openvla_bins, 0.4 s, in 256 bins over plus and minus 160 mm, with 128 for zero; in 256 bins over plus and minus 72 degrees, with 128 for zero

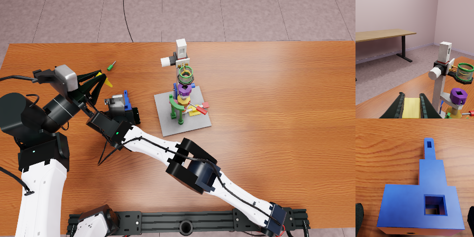R -222 -31 836, -12 -49 86, 99 -15 6, 91. L -192 -103 511, 64 -71 29, 77 59 -25, 14. Camera 795, 1 -37 -93

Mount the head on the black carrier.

128 128 128 128 128 128 255 128 128 128 128 128 128 0
